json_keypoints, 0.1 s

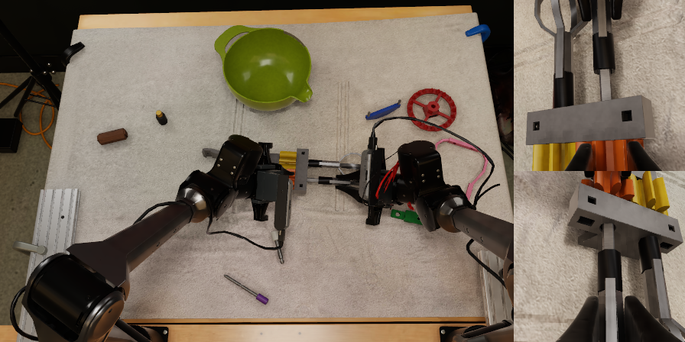R 309 -89 40, 33 77 -54, 89 -7 44, 14. L 310 22 55, 31 -61 -73, -89 8 -45, 18. Camera -33 17 968, 37 6 -93, 0 -100 -7
{"right": {"points": [269.0, -181.6, 105.4, 293.8, -87.9, 32.7, 323.8, -90.3, 47.6]}, "left": {"points": [272.7, 94.6, 142.7, 293.5, 23.5, 46.4, 327.5, 20.2, 63.7]}}

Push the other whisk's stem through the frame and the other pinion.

{"right": {"points": [269.5, -171.4, 106.5, 299.9, -77.3, 37.7, 317.7, -78.7, 46.7]}, "left": {"points": [271.3, 91.2, 143.6, 299.8, 18.0, 52.3, 317.4, 16.2, 61.5]}}
